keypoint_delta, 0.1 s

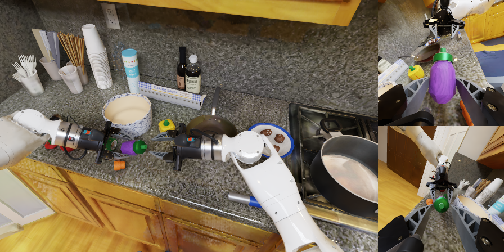R -114 539 431, -96 20 19, 11 -37 92, 36. L -205 596 467, 88 46 7, -12 36 -92, 50. Camera 668, 0 72 69, 100 0 0

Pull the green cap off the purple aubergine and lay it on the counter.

R499502501501500504500504496 L500499501505484539495513462
